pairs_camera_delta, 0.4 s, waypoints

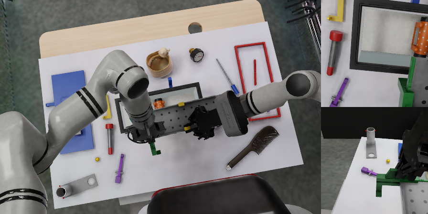R 81 58 841, -67 33 66, -31 -94 15, 11. L -27 88 833, 11 45 89, 95 -31 4, 7. Camera 984, 0 -18 -98

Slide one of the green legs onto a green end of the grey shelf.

R: position x=+3 y=+13 z=+1 rotation rx=-1.2 ry=+0.4 rz=-1.5 grip=-11 | L: position x=+0 y=-2 z=+0 rotation rx=-0.1 ry=+0.0 rz=+0.0 grip=-7
